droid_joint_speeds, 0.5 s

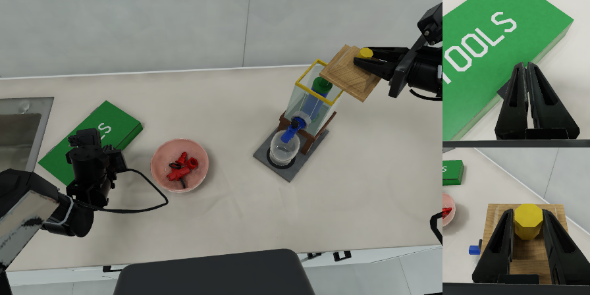R joints -13 97 -89 10 53 -25, 455 -296 348, 70 65 -30, 69 -72 4, 22. L joints -18 118 -39 -58 20 -9, 460 250 83, 86 7 -50, 9 -100 1, 3. Camera 98 -2 722, 47 -4 -88, -9 -100 0

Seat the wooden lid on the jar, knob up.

[0.16, 0.21, 0.11, -0.39, -0.16, 0.07, 1.00, 0.00, 0.00, 0.00, 0.00, 0.00, 0.00, 0.98]
